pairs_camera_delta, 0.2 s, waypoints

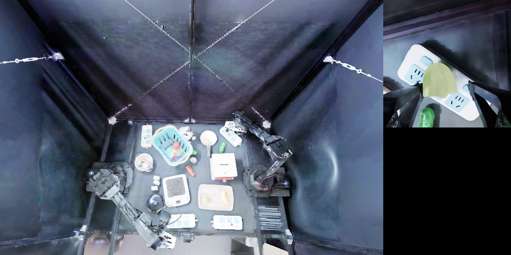R 295 35 1328, -6 37 93, 97 24 -3, 61. L -144 557 913, 5 49 87, -97 -20 17, 62. Camera 1253, 2 -44 -90

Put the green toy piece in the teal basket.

R: position x=+1 y=+5 z=+0 rotation rx=-0.5 ry=+0.1 rz=-0.3 grip=-5 | L: position x=+0 y=+0 z=+0 rotation rx=-0.1 ry=+0.2 rz=+0.6 grip=+1
